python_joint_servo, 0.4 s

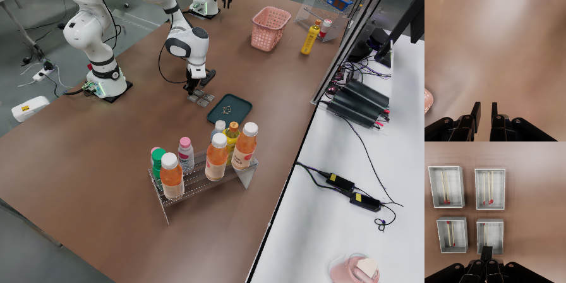R joints 15 13 7 -146 3 151 22, 378 -348 35, -15 1 -99, -3 -100 -1, 1. L joints -58 -9 4 -129 0 125 2, 320 124 292, 4 -7 -100, -80 -60 1, 18. Camera 888 -1139 884, -24 54 -81, 87 49 6
right.servo_j([0.267, 0.235, 0.130, -2.543, 0.050, 2.634, 0.391])
right.gripper.move(0.001)
left.servo_j([-1.011, -0.158, 0.077, -2.259, 0.001, 2.175, 0.033])
left.gripper.move(0.018)

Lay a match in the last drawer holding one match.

right.servo_j([0.267, 0.231, 0.130, -2.549, 0.052, 2.637, 0.390])
right.gripper.move(0.016)
